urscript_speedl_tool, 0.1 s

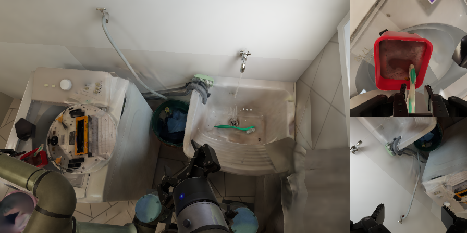R -59 497 91, -26 64 72, -76 32 -56, 88. L -889 924 187, 35 80 50, -54 -26 80, 31. Camera 1413, -13 92 36, 99 14 0

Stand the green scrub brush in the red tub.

speedl(in_tool([0.000, 0.000, 0.000, 0.00, 0.00, 0.00]), a=5) # right
rq_move(0) # right
speedl(in_tool([-0.009, 0.004, -0.015, 0.00, 0.00, 0.00]), a=5) # left
rq_move(163) # left
